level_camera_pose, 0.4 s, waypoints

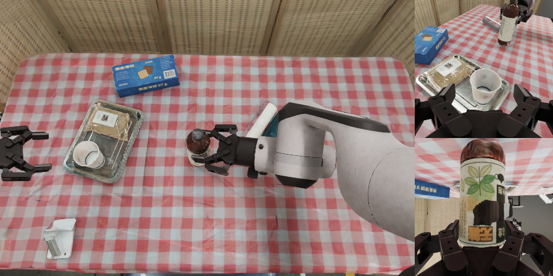R -16 730 252, -94 26 21, -23 -2 -97, 61. L -412 711 230, 84 50 23, 32 -11 -94, 85. Camera 860, 0 94 35, 100 -1 0
R496683313406526521477498403061 L397678308584550523532489406085

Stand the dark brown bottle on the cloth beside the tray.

R495687314406526522478500403021
